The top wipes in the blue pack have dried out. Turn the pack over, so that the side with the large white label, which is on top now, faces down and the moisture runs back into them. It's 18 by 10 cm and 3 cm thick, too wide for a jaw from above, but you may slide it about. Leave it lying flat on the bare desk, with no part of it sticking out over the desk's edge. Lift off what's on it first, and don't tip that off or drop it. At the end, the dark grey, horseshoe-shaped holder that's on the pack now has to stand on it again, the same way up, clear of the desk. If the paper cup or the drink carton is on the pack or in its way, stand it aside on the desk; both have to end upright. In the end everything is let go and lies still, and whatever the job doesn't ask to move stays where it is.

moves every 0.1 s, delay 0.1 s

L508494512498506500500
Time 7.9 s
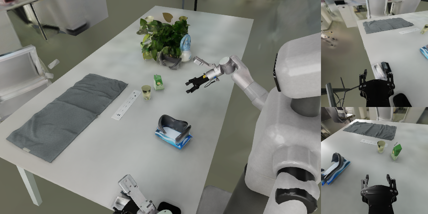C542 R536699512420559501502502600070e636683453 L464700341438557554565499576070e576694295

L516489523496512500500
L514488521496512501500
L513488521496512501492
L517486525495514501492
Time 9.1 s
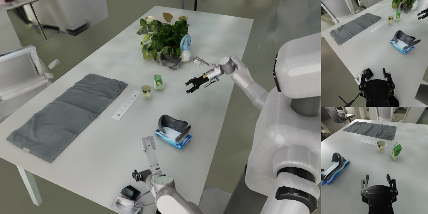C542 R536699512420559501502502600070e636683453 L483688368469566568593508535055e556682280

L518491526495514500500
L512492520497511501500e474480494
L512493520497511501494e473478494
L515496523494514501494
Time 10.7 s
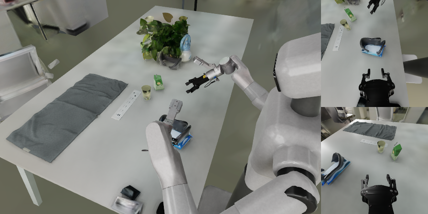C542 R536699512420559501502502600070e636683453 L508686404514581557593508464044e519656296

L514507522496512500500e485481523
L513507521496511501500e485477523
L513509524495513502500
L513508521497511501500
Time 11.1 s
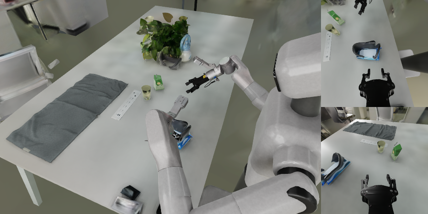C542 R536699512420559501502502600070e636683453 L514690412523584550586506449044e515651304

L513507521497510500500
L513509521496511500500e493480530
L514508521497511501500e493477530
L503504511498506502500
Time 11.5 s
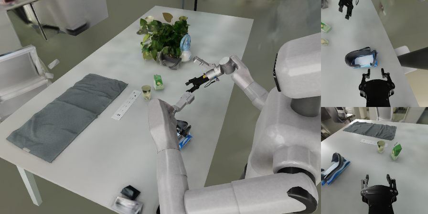C542 R536699512420559501502502600070e636683453 L521693421531585541577503436044e513646317

L504503509498505501500
L506504510498505500500
L507504511498506500500e498482517
L504503509498505500500e497479514
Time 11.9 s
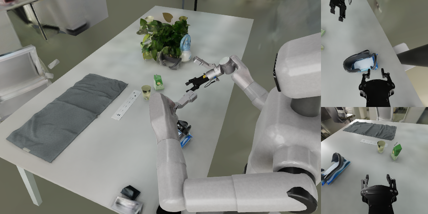C542 R536699512420559501502502600070e636683453 L525695426536586536570501429044e512642324

L499502506498503502500
L501501506499502501500
L503502505500503500500
L503502505500503500500e499485509
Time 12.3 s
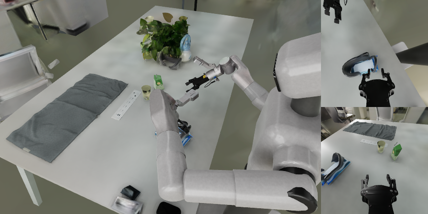C542 R536699512420559501502502600070e636683453 L525696428536587533567501426044e511637329

L503502505499503500500e499482510
L498501503498502502500
L499500502
hold
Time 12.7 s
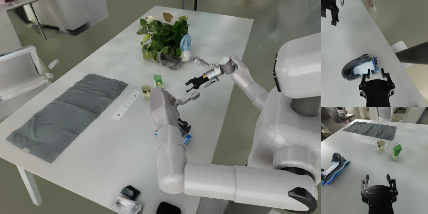C542 R536699512420559501502502600070e636683453 L526696430537588531565500424044e511633331

hold
hold
L506509504
L512517508500501500500
L515523508
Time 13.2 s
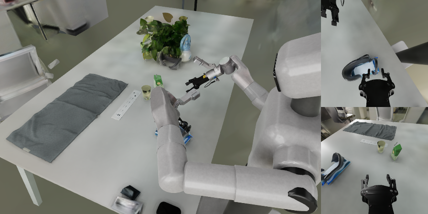C542 R536699512420559501502502600070e636683453 L527698431536588531565500424044e512634332

L512522507
L510522506e503504508
L510521507e503503509
L505513503500501501460
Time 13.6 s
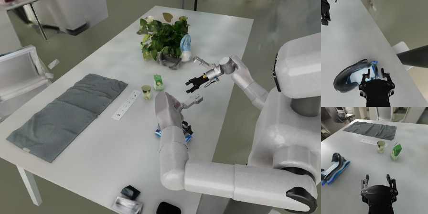C542 R536699512420559501502502600070e636683453 L532707434537588531564500423044e513637336

L502504501500501500460
L500502500500500500469
L500502500500500500484
L501501499500500500484
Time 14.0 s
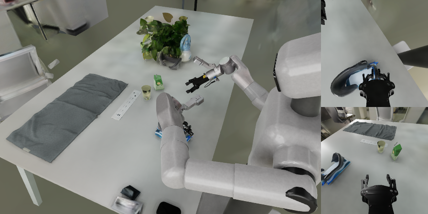C542 R536699512420559501502502600070e636683453 L533708435537588531564500423016e513637337

L501501499500500500484
L501494500
L500486500
L500474500
L498466501
L498476501
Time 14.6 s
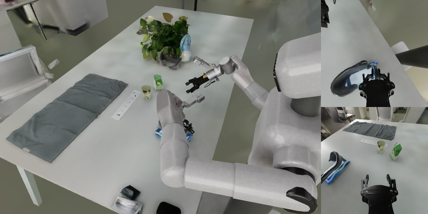C542 R536699512420559501502502600070e636683453 L533703434537588530564499423016e513635337

L498490501
L500498500
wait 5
R489500491501506501495 L490499489500493500490
R477501481501513502495 L480499478500487500490
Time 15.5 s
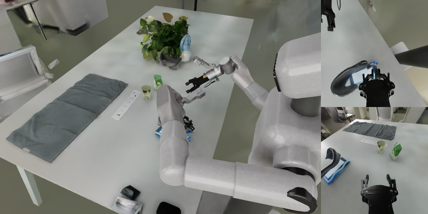C542 R535699512420560503505501600070e636684451 L532698434536588531565500424016e512632335

R475500475500510503500 L479500477500488500490
R475499474500510504494 L482501476500488499490
R473499476501514504495 L480500474500486499490
R474500474500511504500 L481501477500488500490
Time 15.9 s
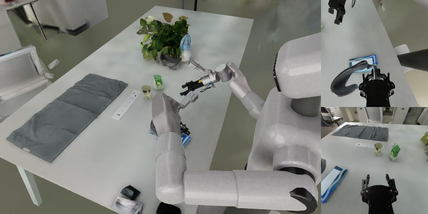C542 R526700504421557522526498597062e628690436 L523698423529588538580500440016e510634321

R474500474499509503494 L483501479500489500490
R473501475500511502494e479503464 L483500477500488499490
R470500470499511503500e480501463 L480501476500488499490
R472503469498509501495 L481501477501488500490
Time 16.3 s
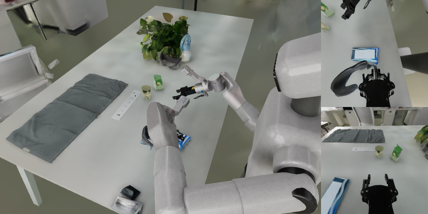C542 R517701497424555534540498592056e620692423 L516698415523588542588500452016e510635310

R473505469498508500500 L482501478500488500490
R472505469498508499500 L482501477500488499490
R480505477497504499500e495499497 L489500485500492500490
R482507478497502497500 L488501484500492500490
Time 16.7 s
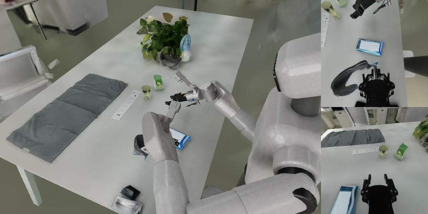C542 R508703486429556542551500586052e613691413 L508698407515588545595500467016e512637300

R483510478498503495500 L486500482501490500490
R476511469496502495500 L480501477500488500490
R483507480497501496500 L489501485500492499490
R484507481497499495500 L496501494
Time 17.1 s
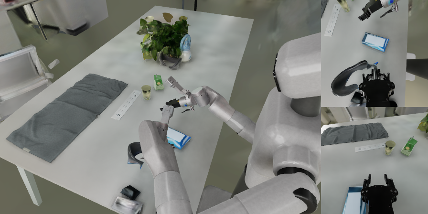C542 R501707477435562543555500584052e610690414 L502697400509588547598500480016e514638293

R483511477496500493500e484497509
R480513472495499492500
R486508482497499494500 Le498492500
R488505486498499496500 Le498491500
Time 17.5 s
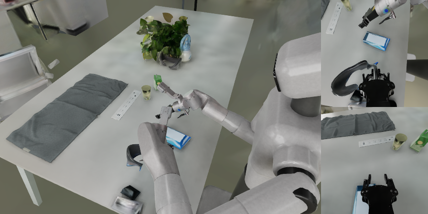C542 R495712468441571538555500584052e604689416 L502697399509588547598499482016e514638292

R489507485497499496500 L498500500
R489507485497499496500
R491504489498500497500
R492503491499499497500
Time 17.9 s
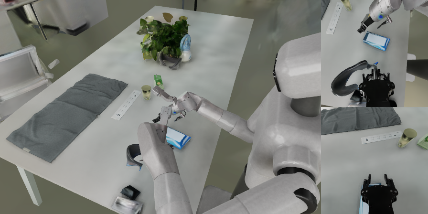C542 R491715463445576535554500584052e599688418 L502697399509588547598500482016e514637292

R494503492499499498500
R495502493 Le498490500
R496502494499500498500 Le498489500
R496503494e495498509 L497500499
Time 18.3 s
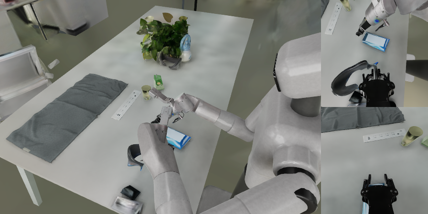C542 R490716460447578534554500584052e597687419 L503698399509588547598499482016e514635292

R495502494499500499500e496498510
R497502498500500498500
R498501500
hold
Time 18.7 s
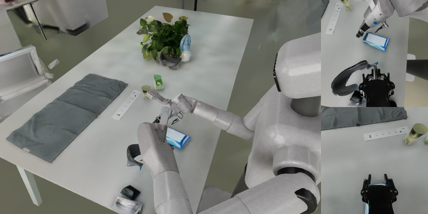C542 R488717458449579533554500584052e596686421 L502698399509588547598500482016e514634292

hold
hold
hold
hold
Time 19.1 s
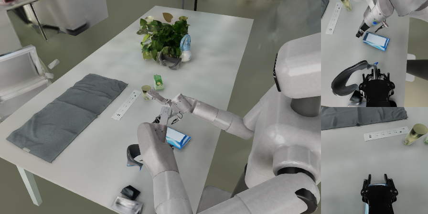C542 R488717458449580533554500584052e595686421 L502698399509588547598500482016e514634292

R500512501
R501524503500501500500
R509527501
R515522496e520507513
R522512486500497500500e528509512
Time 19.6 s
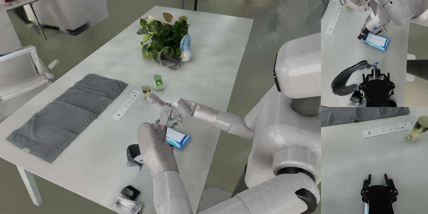C542 R489724457449580533555501584052e599687423 L502698399509588547598500482016e514634292

R529504483502494500500
R527503482501494499500
R528504480500494499500
R529503480500493499500e533505512
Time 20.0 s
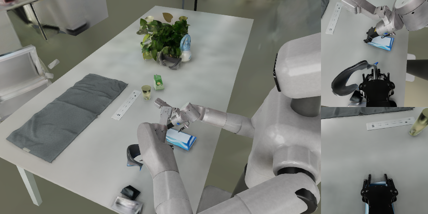C542 R498725450446579530549500587052e610690425 L502698399509588547598500482016e514634292

R532504477500492499500e536503517
R522503490502495499500
R522502489501496499500
R528501484500494500500
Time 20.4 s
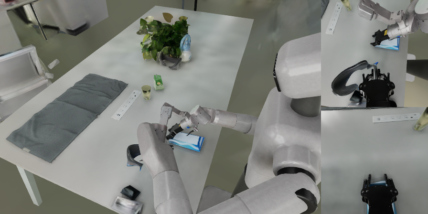C542 R507726443444579525541500591052e621692429 L502698399509588547598500482016e514634292

R534502479500492500500e536496522
R523504488500495499500e523495524
R523503492502495499500
R528501488501494499500
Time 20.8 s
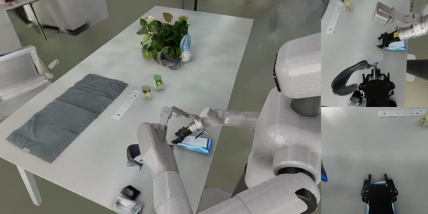C542 R517726436442579520534501594052e631690435 L502698399509588547598500482016e514634292

R535502482500492499500
R524503489500495499500e522491519
R524503491501495499500e520489522
R528501490502493500500
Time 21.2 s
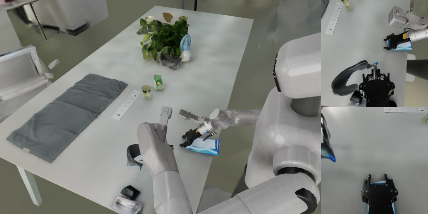C542 R527726431441579515526501596052e641688440 L502698399509588547598500482016e514634292

R524502491501495499500
R514503495
R505483499500496507500e514485524
R502464500500492515500e523473538
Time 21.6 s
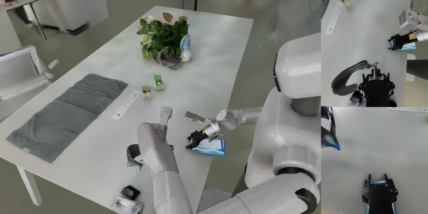C542 R533725428439578512521502598052e648683446 L502698399509588547598500482016e514634292

R518473504502492516500
R534490502502493514500
R537504500501494508500
R539507498501494507500
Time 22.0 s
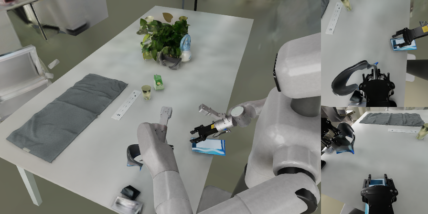C542 R539715429421561506511505599052e661668460 L502698399509588547598500482016e514634292

R539504500501494510500
R542508499501493508500
R542509500501494508504
R542507499501494509500
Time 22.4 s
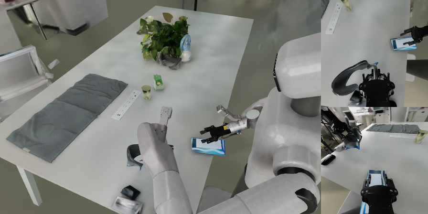C542 R553714429410544499502506600053e670648469 L502698399509588547598500482016e514634292

R541508499501494508500
R541508499500494508500
R541507499500493509500e509485498
R539507499500494509500e510491493
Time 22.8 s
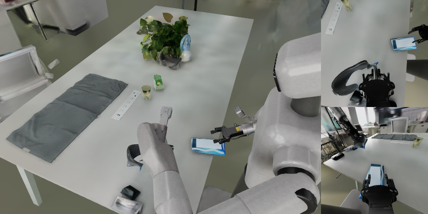C542 R566714429405531492493505600055e672640471 L502698399509588547598500482016e514634292

R539509501500495510500
R536510500500495510500
R532511501501496509500
R517507501501498505500
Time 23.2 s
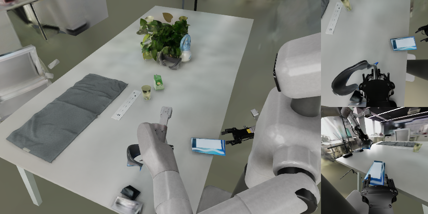C542 R580715429402515484484503599055e676640468 L502698399509588547598500482016e514634292

R510512501500498503505
R507512500500497505505
R507514501500498505500
R504511501500499505500
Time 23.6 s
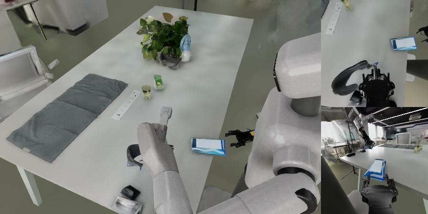C542 R586720429402508480480502598060e678645463 L502698399509588547598500482016e514634292

R503509500500499504500e503514487
R502507500500499503500
R502506502500499503500
R503506501
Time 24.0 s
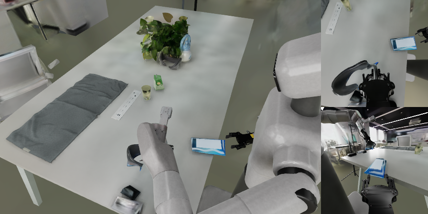C542 R587723429402502478478501598060e678650459 L502698399509588547598500482016e514634292

R503507500501499502500
R503505499500499503500
R501503500
hold
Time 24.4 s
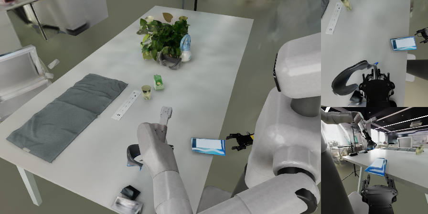C542 R588725429403500477477500597060e678653457 L502698399509588547598500482016e514634292

hold
Re497499506
Re495498509
Re495498509
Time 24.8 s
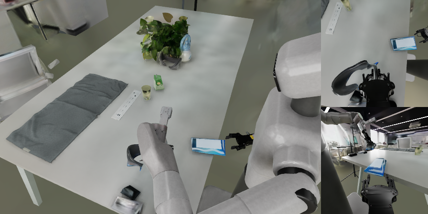C542 R588725429403500478478500597060e679654454 L502698399509588547598500482016e514634292

Re495499509
Re495499509
Re495499510
Re495499510
